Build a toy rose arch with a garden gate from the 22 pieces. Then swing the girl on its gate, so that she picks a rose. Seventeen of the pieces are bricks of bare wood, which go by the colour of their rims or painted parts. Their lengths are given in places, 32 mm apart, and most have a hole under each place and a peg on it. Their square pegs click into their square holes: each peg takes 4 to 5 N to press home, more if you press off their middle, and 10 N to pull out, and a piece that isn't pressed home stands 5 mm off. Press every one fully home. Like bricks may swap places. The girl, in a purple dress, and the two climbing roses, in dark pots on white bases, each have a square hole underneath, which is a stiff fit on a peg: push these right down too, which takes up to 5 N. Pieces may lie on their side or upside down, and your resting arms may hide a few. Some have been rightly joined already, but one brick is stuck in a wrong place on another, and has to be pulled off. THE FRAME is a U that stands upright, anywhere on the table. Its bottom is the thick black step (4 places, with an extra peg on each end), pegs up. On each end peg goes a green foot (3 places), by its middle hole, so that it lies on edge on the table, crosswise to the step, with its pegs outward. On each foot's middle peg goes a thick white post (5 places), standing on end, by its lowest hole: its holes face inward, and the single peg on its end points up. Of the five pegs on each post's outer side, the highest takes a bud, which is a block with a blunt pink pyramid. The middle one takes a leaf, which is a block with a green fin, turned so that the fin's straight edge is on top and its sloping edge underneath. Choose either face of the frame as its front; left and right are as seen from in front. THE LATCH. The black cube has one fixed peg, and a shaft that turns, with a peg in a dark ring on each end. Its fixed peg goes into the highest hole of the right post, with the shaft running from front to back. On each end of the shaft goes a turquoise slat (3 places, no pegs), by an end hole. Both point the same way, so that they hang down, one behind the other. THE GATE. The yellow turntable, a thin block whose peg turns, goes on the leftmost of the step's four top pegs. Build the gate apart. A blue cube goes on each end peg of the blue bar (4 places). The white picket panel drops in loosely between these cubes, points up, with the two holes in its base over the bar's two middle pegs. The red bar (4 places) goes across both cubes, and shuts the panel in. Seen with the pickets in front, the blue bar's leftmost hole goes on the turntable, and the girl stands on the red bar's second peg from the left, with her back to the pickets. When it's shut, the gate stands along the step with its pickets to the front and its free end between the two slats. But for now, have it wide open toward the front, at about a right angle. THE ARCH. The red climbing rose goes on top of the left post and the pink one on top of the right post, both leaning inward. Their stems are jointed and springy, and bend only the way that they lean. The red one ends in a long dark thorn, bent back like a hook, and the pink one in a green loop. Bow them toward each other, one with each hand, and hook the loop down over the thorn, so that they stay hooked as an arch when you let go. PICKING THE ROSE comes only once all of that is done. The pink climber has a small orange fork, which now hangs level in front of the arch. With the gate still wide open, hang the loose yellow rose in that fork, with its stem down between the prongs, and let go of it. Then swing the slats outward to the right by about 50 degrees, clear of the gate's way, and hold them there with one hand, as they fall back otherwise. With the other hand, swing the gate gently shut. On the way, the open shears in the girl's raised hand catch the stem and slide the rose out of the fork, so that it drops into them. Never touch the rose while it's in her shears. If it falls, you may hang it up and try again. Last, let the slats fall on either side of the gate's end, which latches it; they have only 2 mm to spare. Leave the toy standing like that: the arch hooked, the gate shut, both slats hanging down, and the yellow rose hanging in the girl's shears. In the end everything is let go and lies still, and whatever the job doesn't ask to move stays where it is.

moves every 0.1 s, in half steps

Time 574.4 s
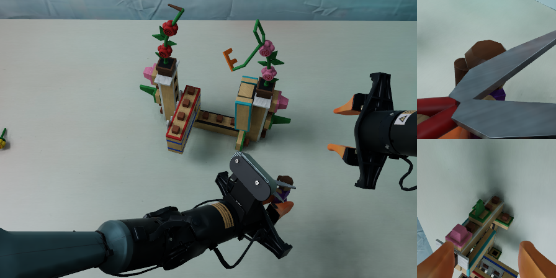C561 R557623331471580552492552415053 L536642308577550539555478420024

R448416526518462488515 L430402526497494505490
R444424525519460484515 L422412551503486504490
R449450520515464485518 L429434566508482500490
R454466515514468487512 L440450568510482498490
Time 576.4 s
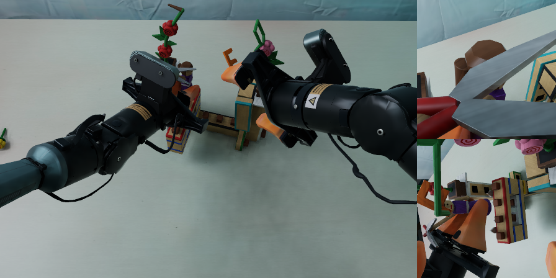C561 R517612336446564554561574473098 L495631358549540577585498447024

R473536499509488496500 L494510511
R478528500507490497500 L494510509
R482524501506494497500 L495508507
R486518503 L497506505
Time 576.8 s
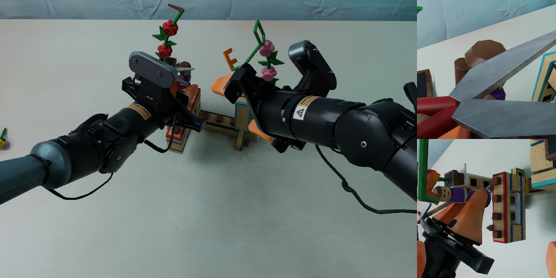C561 R514616335444563554564574480098 L494633359549540578585498447024

R493512503 L498508502
R494508503 L498512500
R497506505 L500516500
R499506504 L500516500
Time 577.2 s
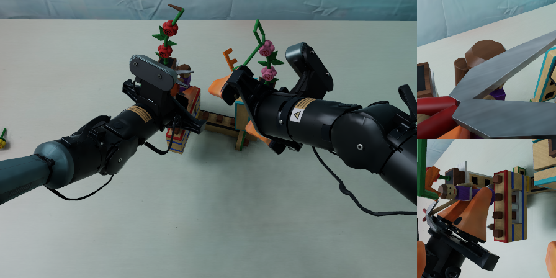C561 R513616335444563554564574480098 L494635359549540578585498447024

R499506504 L500510500
R499506504
R499506504
R499506504
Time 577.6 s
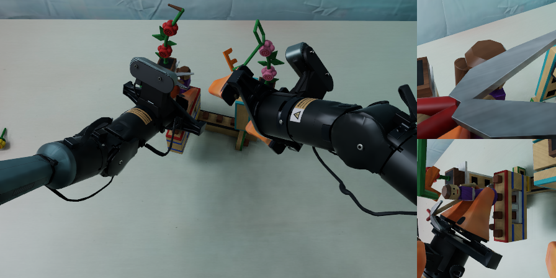C561 R513616335444563554564574480098 L494636359549539578585498448024

R497508505
R497506505
R498504502
R498504502
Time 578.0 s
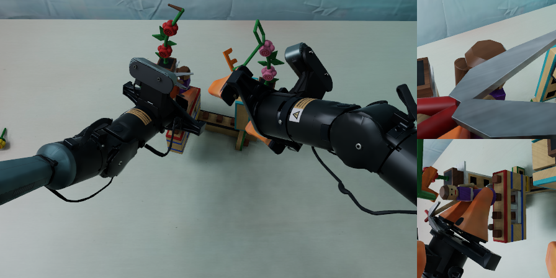C561 R513617335444563554564574480098 L494636359549539578585497448024

R498504502
R498504502
R498504502
R498504502
R501504504
R500504502
R500504502
hold
R500504502
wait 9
L500504500
L500508500
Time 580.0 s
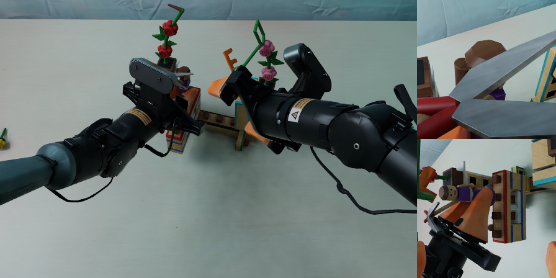C561 R513617336444563554564574480098 L494636359549539578585497448024

L500510502
L500512502500498500490
L502508502
L500506502
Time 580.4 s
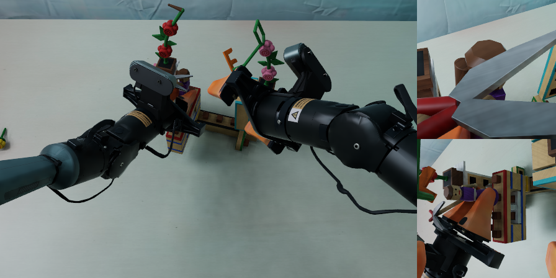C561 R513617336444563554564574480098 L493638360548539578586497449024

L500506502
L502506500
L504506499
L506504497
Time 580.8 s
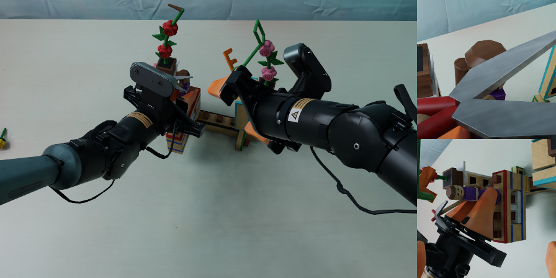C561 R513617336444563554564574480098 L493639360548539578586496449024

L500504500
L494502501
L496502501
L502502500
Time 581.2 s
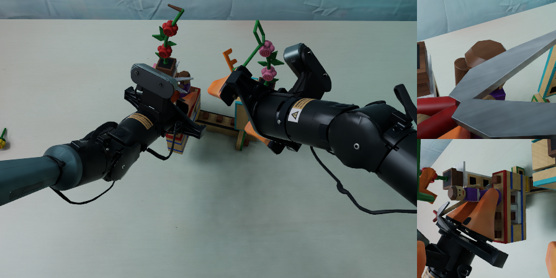C561 R513617336444563554564574480098 L494640360548539578586497449024

hold
L502502500
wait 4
L500504500
L500508500
L500510500
L502512500
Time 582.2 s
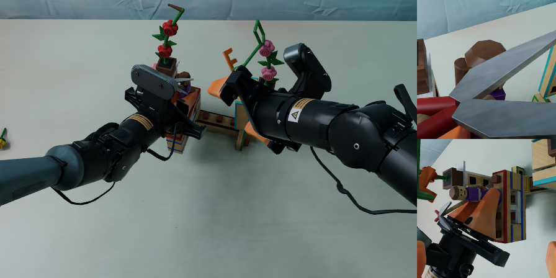C561 R513617336444563554564574480098 L494640360549538579586497449024

L499520496
L497526494494500503490
L497532493491500506490
L494540491489500508490
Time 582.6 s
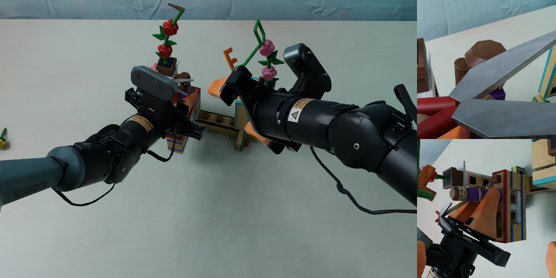C561 R513617336444563554564574480098 L494640360549537579586497449024

L494546489487500509490
L493554487484500511490
L491560485482500512490
L491564483482500512490
L488564482480500512490
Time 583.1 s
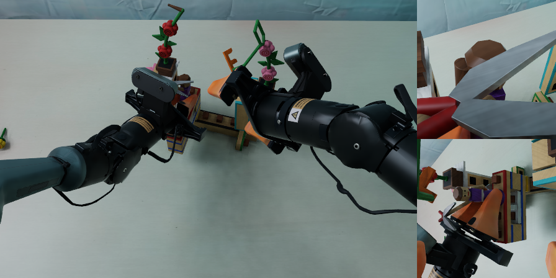C561 R513617336444563554564574480098 L494642360548538579586497449024

L488572480478500514490
L486578478476500515490
L485586474475500517490
L483592473473500517490
L482598471471500520490
L482602471469500520490
L480610467467500520490
L480608467467500520490
L480608469467500520490
L480608469467500520490
L480608467467500520490
L483592473473500517490
L486576478478500514490
L488562482482500512490
L491548485486500511490
L494536489489500508490
L497524493493500505490
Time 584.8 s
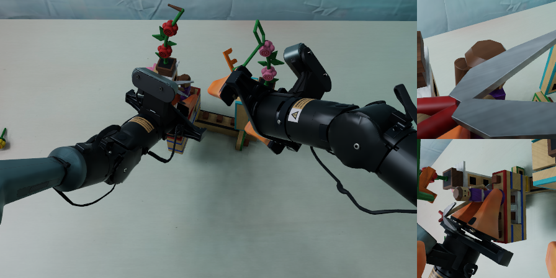C561 R513617336444563554564574480098 L494642360548538579586497449024

L497510496496500503490
L500496502500500500490
L500498500
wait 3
R509472513513496495500 L500500500498500500526
R517446523526494489500 L500498500498500500526
R517446523526496489500 L500500500500500500520
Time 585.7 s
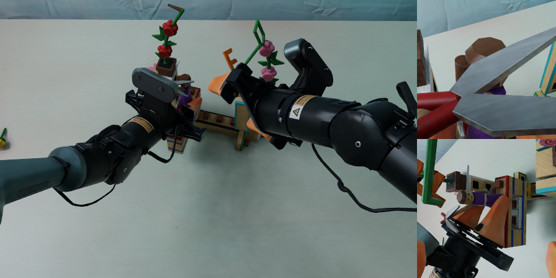C561 R513615337445562556567573486098 L494642359548538579586497449047

R523438526532498486473 L491492485
R530432529538498485473 L482484469
R532430531544498484460 L458474459498496502500
R535430532546498483472 L441464458497492505500
